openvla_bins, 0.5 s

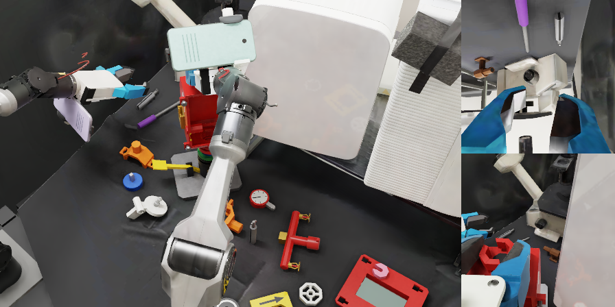R -51 -171 1132, -19 -34 92, 98 -17 14, 43. L -234 -185 1402, 56 -11 82, -70 -59 40, 38. Camera 1119, 0 -63 -78

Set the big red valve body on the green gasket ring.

129 127 126 128 128 129 0 128 128 128 128 128 128 74
